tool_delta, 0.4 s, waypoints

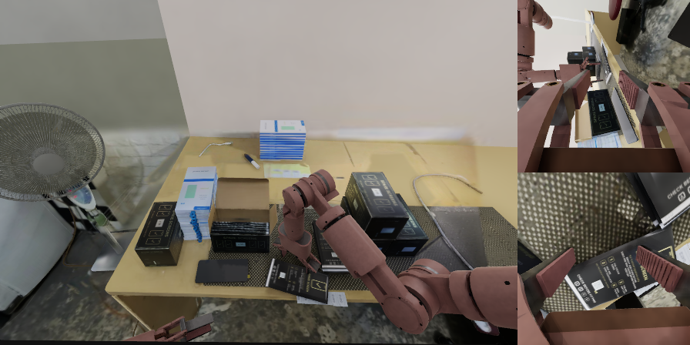R 111 673 347, 13 99 9, 78 -5 -63, 81. L -130 611 166, 88 25 42, -23 97 -10, 40. Base. Camera 688, -1 65 76, 100 1 0

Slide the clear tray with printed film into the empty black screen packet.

R500500503500500500500 L500500500500500500501 B500500500
